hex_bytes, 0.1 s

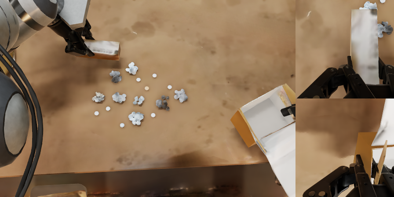R 389 777 296, -50 86 2, -74 -42 -53, 14. L -172 780 504, 42 90 -5, -10 0 -99, 41. Camera 851, 0 92 39, 100 0 0

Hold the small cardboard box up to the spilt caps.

8037FE80A7F18097FED82800800800800800800FC2
